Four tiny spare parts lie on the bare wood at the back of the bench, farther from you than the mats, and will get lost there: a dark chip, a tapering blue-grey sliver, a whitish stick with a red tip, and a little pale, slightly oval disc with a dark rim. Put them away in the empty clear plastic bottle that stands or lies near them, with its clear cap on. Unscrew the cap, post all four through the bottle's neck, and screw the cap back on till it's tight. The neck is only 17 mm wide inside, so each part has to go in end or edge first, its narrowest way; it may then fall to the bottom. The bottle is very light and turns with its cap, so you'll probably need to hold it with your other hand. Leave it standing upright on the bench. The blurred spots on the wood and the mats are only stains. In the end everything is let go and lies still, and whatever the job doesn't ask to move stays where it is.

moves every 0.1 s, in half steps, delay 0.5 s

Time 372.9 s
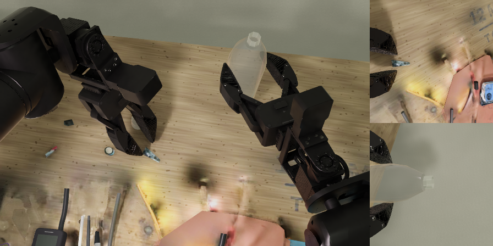C564 R535684370463518591593499537065e584680228 L495712335541587471442500419027e436634279

L504506499
hold
hold
hold
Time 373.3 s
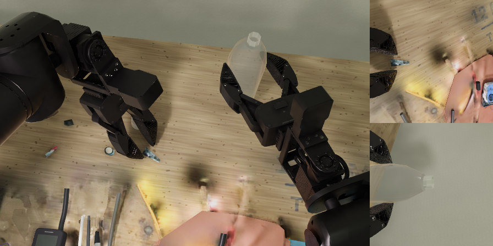C564 R535684370463518591593499537065e584680228 L496714335541587471442500419027e436635279

hold
hold
hold
hold
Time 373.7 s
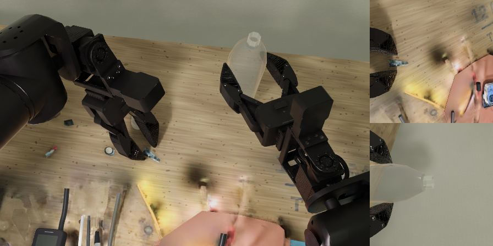C564 R535684370463518591593499537065e584680228 L496715335541587471442500419027e436635278

L500504498500498500494
L500504498500498500494
L498504498498500500487
L496504499498500502487
L496504499500500502489
L496504499500500502491
L494504499500500502493
L494504499500500502494
L494504499500500502495
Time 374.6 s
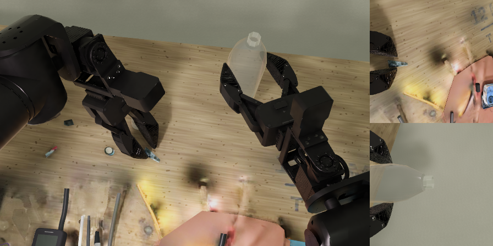C564 R535684370463518591593499537065e584680228 L497715335542586471443501418015e436635278

L494504501498500502495
L496482503502504500504
L496462503508508497500
L502426510524522485500
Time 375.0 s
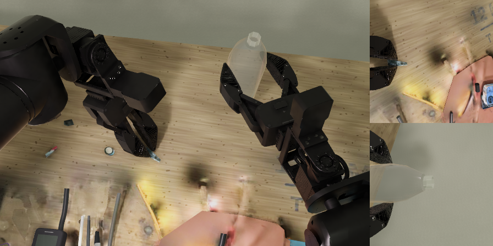C564 R535684370463518591593499537065e584680228 L497715335542586472442501418009e436635278

L509402517538536475500
L516392521549546471500
L521396525556548471500
L527398527560550475500
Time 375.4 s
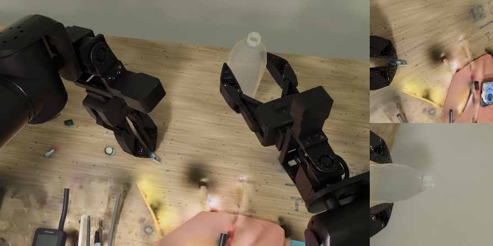C564 R535684370463518591593499537065e584680228 L497713334541586471441502419009e434634278

L530398531563550476500
L537400536563548480500
L542404539564544484500
L552404539567544486500
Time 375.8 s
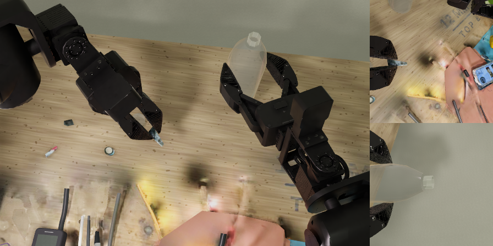C564 R535684370463518591593499537065e584680228 L500692337552584486423539450009e425628278

L556404540567544490500
L565408541570544493500
L569414542572542495500
L575428543573540499500
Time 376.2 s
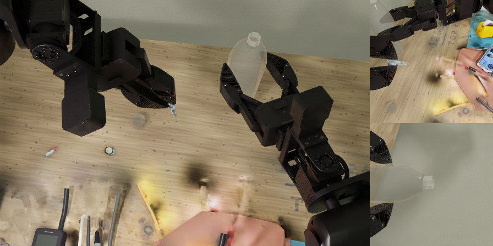C564 R535684370463518591593499537065e584680228 L507674344562579504421561504009e426620280

L577440543574538505500
L574472537565532508500
L571500530556526508500
L544518518538518507500e511526502
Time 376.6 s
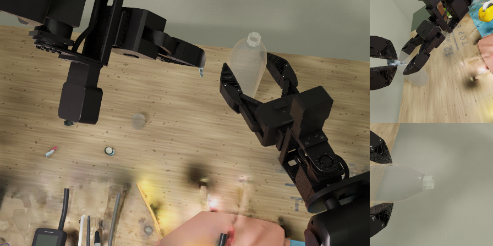C564 R535684370463518591593499537065e584680228 L517660353568570520432552551009e428613281

L523524506521510506500
L513510502510504500500
L506500499
hold
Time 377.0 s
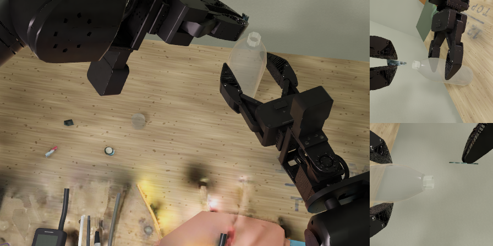C564 R535684370463518591593499537065e584680228 L534650364574556537449510586009e429612281

L496498503
L496498503
L496498503
hold
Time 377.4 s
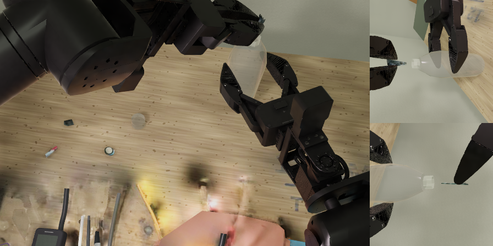C564 R535684370463518591593499537065e584680228 L538653364575554539454501589009e430615281

L499498504
hold
hold
hold
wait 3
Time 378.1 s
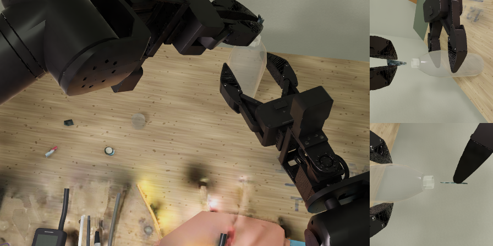C564 R535684370463518591593499537065e584680228 L537653365574554539453501588009e430615281

hold
L500510498
L498518498
L498518498
L496516501
L498514500
L496518499
L496514499
L496514501
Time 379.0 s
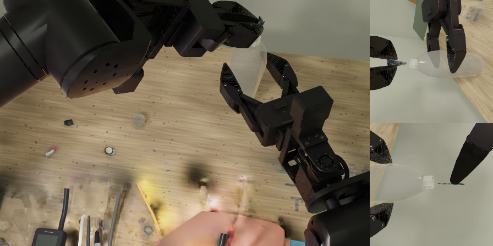C564 R535684370463518591593499537065e584680228 L537655365575554539454500589009e430616281

L498514500
L498512500
L498506500
hold
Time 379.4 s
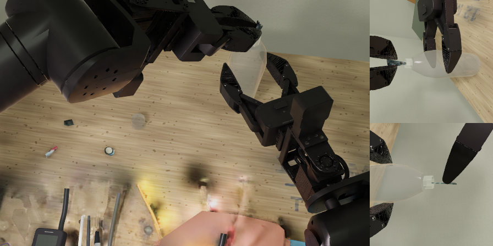C564 R535684370463518591593499537065e584680228 L537658364575554539454500589009e430617281

hold
L498502500500500500517
L498502500500500500517
L498500500500500500513
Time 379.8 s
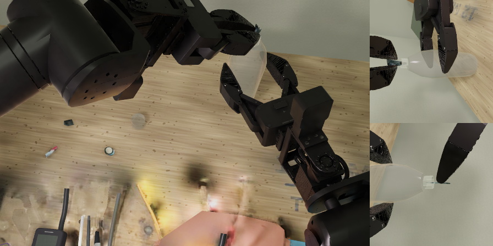C564 R535684370463518591593499537065e584680228 L537659364575554539454500589009e430618281

L500500500500500500505
hold
hold
hold
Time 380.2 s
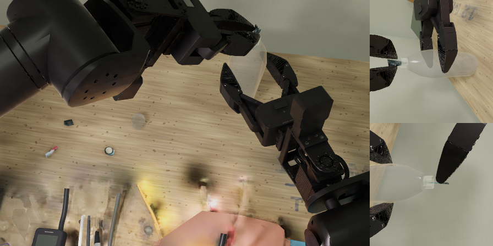C564 R535684370463518591593499537065e584680228 L537659365574554539454500589016e430618281

L482494489502500512500
L463488478506502521500
L438496461514508542500
L419516446517512560500
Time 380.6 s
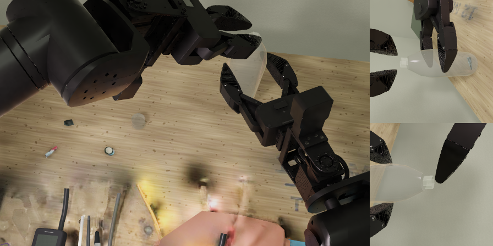C564 R535684370463518591593499537065e584680228 L537659365574554539454500589025e429618281

L418534442516518566500
L421546445513522569500
L423560447509524570500
L429564448506526568500
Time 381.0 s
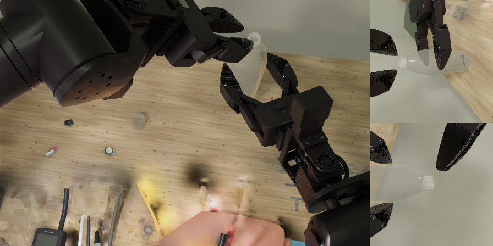C564 R535684370463518591593499537065e584680228 L529660360565565540456489589025e427612280

L428572450502530565500
L430574454499532563500
L427578459495530562500
L429580458491532561500
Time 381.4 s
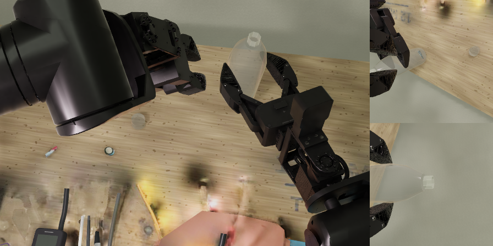C564 R535684370463518591593499537065e584680228 L514667350538584540478466591025e427600279

L431584468488534557500
L432586472485532554500
L438580481484528548500e550532507
L448572491485526541500e527558513
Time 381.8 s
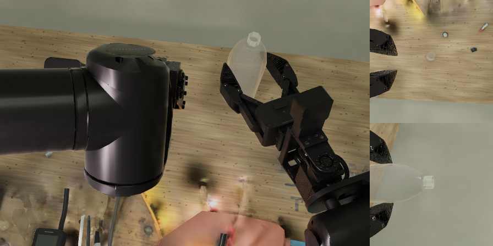C564 R535684370463518591593499537065e584680228 L498684339501594535519465592025e437591279

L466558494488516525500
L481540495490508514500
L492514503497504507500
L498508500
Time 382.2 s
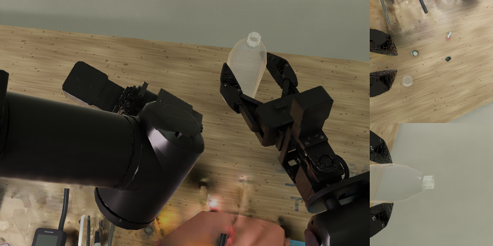C564 R535684370463518591593499537065e584680228 L487699334476592530548485587025e448590280

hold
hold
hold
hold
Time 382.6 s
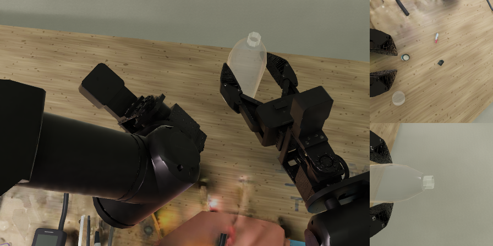C564 R535684370463518591593499537065e584680228 L481708333463589526558500581025e452598281

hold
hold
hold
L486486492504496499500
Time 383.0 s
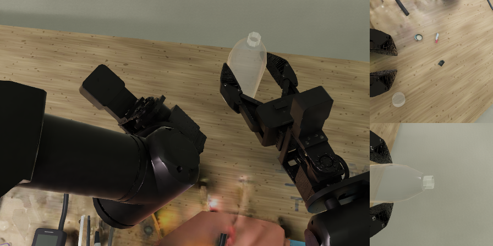C564 R535684370463518591593499537065e584680228 L481709333463589526559500581025e452599281

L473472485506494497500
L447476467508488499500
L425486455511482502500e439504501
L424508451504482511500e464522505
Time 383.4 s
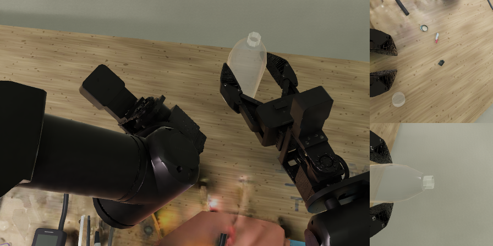C564 R535684370463518591593499537065e584680228 L481709333463589527559500581025e451599281

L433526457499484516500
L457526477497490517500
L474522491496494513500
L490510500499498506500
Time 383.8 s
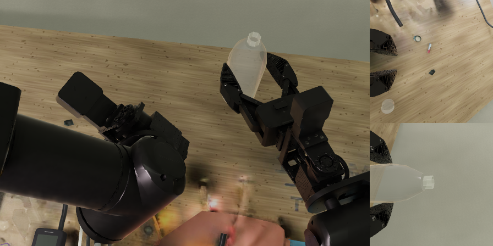C564 R535684370463518591593499537065e584680228 L470704329460587530551494586025e446597281

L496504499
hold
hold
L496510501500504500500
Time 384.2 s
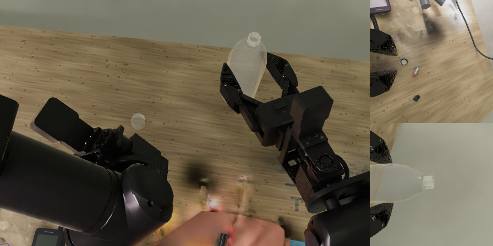C564 R535684370463518591593499537065e584680228 L460708323450583526544499590025e444601282

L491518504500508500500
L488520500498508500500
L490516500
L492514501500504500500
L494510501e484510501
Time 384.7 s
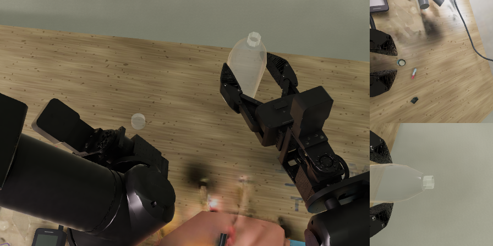C564 R535684370463518591593499537065e584680228 L459709324449582526545499589025e445602282

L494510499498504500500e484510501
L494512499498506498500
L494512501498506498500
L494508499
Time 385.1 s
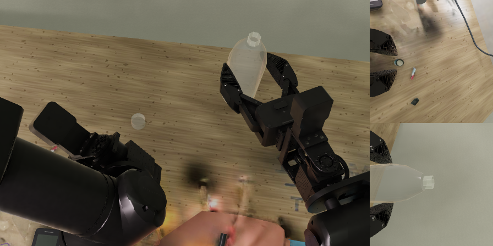C564 R535684370463518591593499537065e584680228 L457713325450582529549499587025e443603282

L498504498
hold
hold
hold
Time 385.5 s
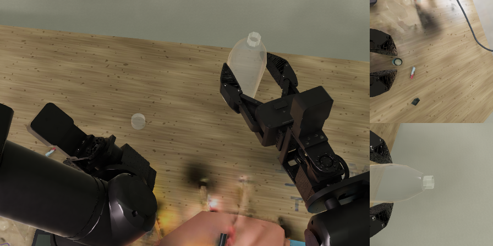C564 R535684370463518591593499537065e584680228 L456715325451582530552500585025e441605282

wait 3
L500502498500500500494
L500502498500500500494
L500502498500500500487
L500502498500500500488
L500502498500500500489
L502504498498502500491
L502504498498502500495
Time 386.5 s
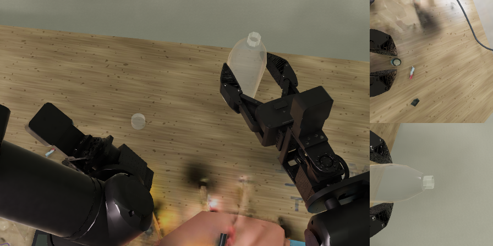C564 R535684370463518591593499537065e584680228 L456715325451582530552500585022e441605282

L502502498500500500495
L506476499502498498495
L512450500503498493504
L531408515512488479500
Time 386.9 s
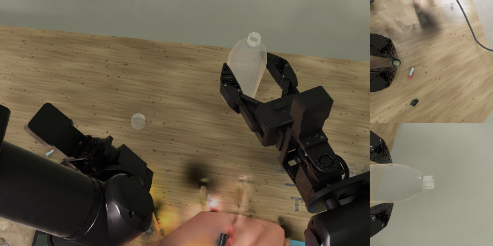C564 R535684370463518591593499537065e584680228 L456715325451582530552500585014e440605282

L547384522519480468500
L569380532522476455500
L580386536523474449500
L589396541521472447500e468496492
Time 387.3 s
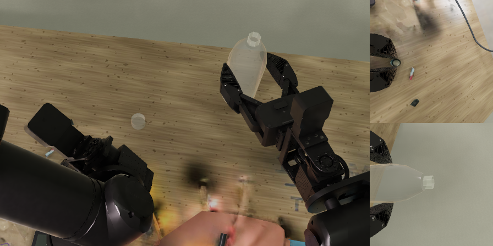C564 R535684370463518591593499537065e584680228 L457711325452582531552498586014e438602282

L597406539516472446500e486512499
L604408548514470443500
L606418547509470441500
L611428549507470440500
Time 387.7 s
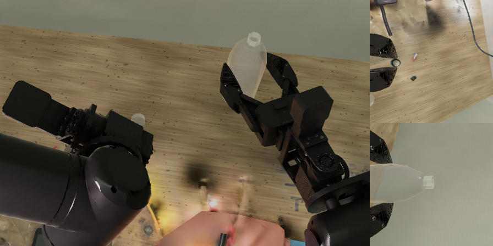C564 R535684370464518591593499537065e584680228 L468688331471588537532473591014e430596280

L615430550505472438500
L614434554500472435500
L615444552496472436500
L619460551490476435500e544544506
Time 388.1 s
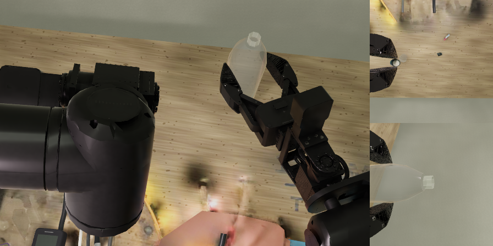C564 R535684370464518591593499537065e584680228 L485673339494591542503458591014e427600280

L626466552488480433500e539530503
L598482559487480441500
L590504546486484448500
L558518530490490465500
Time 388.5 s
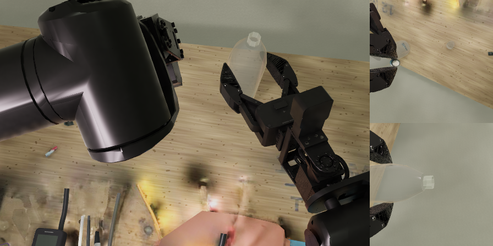C564 R535684370464518591593499537065e584680228 L507659351523585548466461586014e433609282

L535522514492496477500e502516498
L515510505496498489500e494500499
L495506505
L498496500
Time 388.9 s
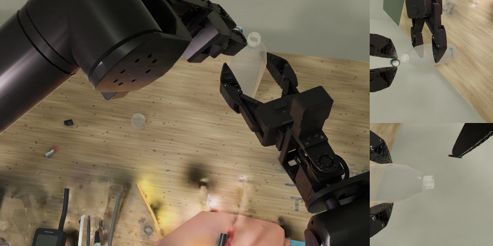C564 R535684370464518591593499537065e584680228 L533654363554569548441491580014e441619282

L500496500
L500496500
L502496500
L500496500
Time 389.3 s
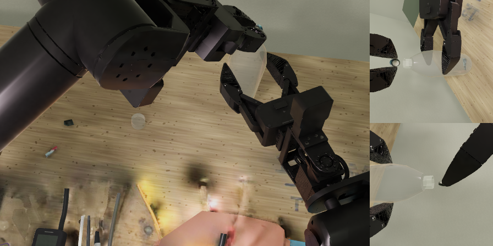C564 R535684370464518591593499537065e584680228 L537657365560566546439500579014e442623282

L500496500
L502496500
L502496500
L502496500
L502496500
L502496500
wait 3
L500504498
L498508498
L498514498
L496516499
L496514499
L496510501e490490500
L496506503e492488501
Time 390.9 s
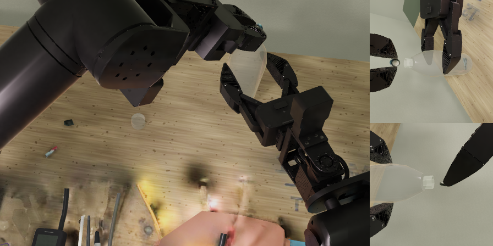C564 R535684370464518591593499537065e584680228 L537657365560565546439500579014e442623282

L491504508
L495502505
hold
hold
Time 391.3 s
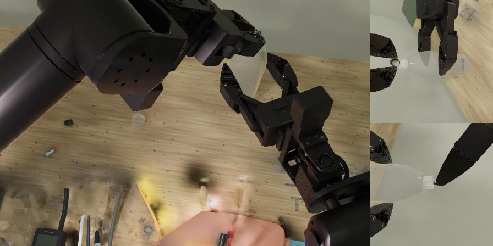C564 R535684370464518591593499537065e584680228 L538659364561565545439501579014e441624282

hold
L498500500500500502514
L498500500500500500513
L500500500500500500510
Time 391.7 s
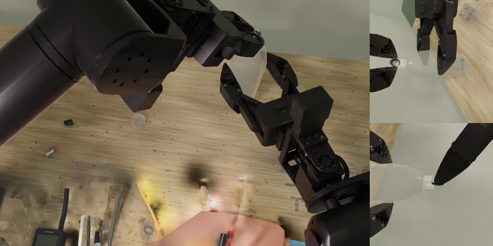C564 R535684370464518591593499537065e584680228 L537660364560566546439501579014e440622282

hold
hold
hold
hold
L484494489493492495495
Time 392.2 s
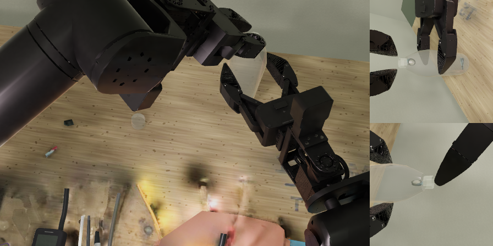C564 R535684370464518591593499537065e584680228 L537660365560566546439500579025e440622282

L465488478484484491495
L435494465470466479500
L415502459458450471500
L405518459449442465500e440594460
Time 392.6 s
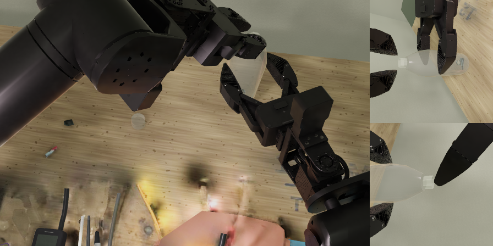C564 R535684370464518591593499537065e584680228 L537660365560566546439500579026e439624282

L403526459446438463500e431596448
L395542462447436467500
L403546459449438467500
L409544458451438466500
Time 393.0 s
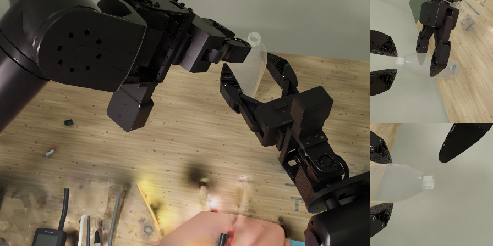C564 R535684370464518591593499537065e584680228 L528659359557568547426518565022e435630279

L411544459453438466500
L413546459455436466500
L413546459455436466500
L413548461455436466500e489554419
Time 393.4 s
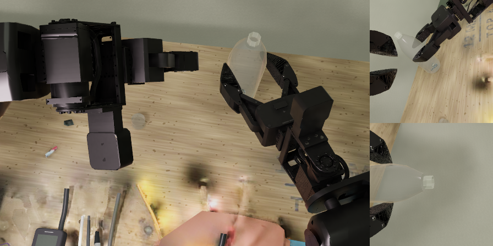C564 R535684370464518591593499537065e584680228 L506665350553571546418557507021e423652266

L416550465455434468500e492542426
L416554463458434469500
L418552464460434469500
L421556468459432467500e503522451
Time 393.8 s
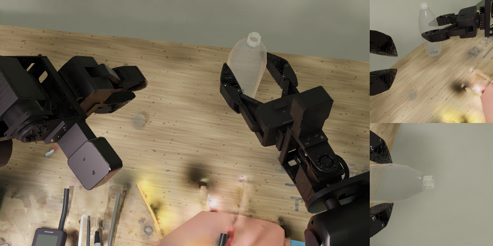C564 R535684370464518591593499537065e584680228 L490673344550574545440567457021e419667252

L424558471459432467500e495512462
L424564471460432471500
L428568475462432468500
L448568485466438472500e503504493
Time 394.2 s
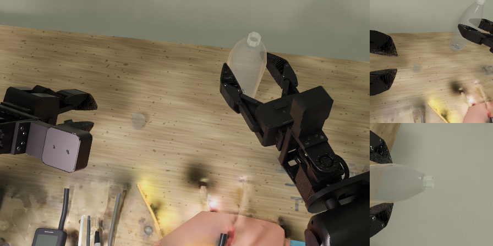C564 R535684370464518591593499537065e584680228 L469685336545578544494552415021e420677236

L458568495471444475500e493496505
L480548502481466485500
L499532504488478490500
L505514505495490495500
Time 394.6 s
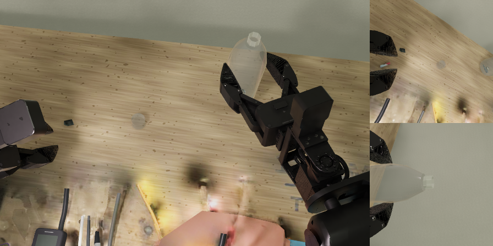C564 R535684370464518591593499537065e584680228 L453698331541580543548521415021e422680230

L504504501e493496505
Le489496504
hold
hold
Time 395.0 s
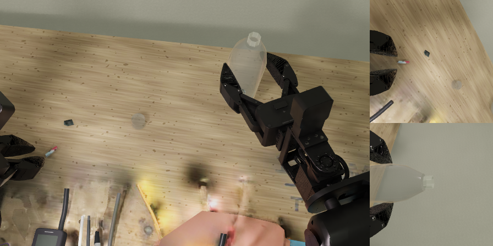C564 R535684370464518591593499537065e584680228 L448709330539582543573501432021e423680230

hold
L503508506
L506516509
L510520508
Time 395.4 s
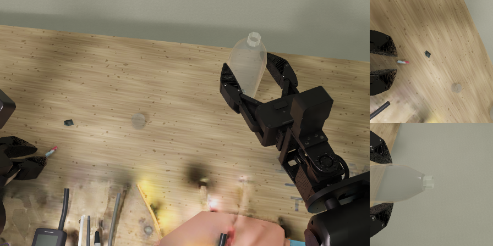C564 R535684370464518591593499537065e584680228 L448709330539582542574500433021e423680231

L507516507500502500500e494498503
L505514505e491496504
L498508502
L503508504
L505512505
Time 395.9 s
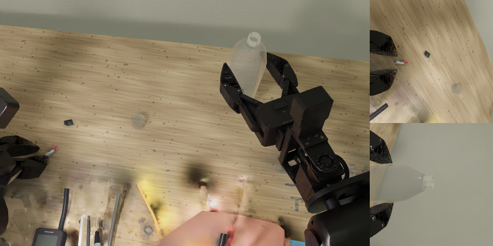C564 R535684370464518591593499537065e584680228 L449712332539582543574500432021e424680231

L507514505498502500500
L505508503
L502506500
L502506498
